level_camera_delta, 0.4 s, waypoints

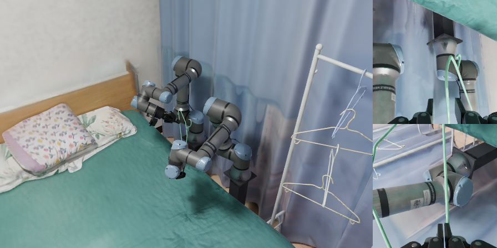R -51 1204 1704, 90 43 -11, -33 82 47, 5. L -6 1265 1465, 22 36 91, -97 -4 25, 30. Camera 1598, 0 58 81, 100 0 0

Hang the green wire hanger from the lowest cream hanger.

R500500500500500500495 L493497508500499499499
